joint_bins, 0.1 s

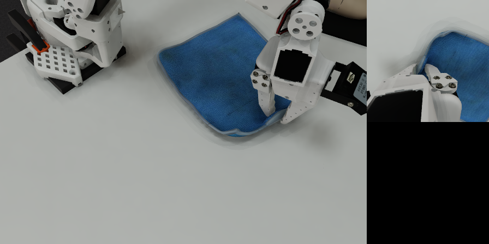R joints -24 22 -5 67 169, 217 98 20, 6 3 -100, -97 -23 -6, 11. Camera 304 -144 352, -36 40 -84, 71 70 3

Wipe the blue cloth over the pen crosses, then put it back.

133 134 119 128 135 0
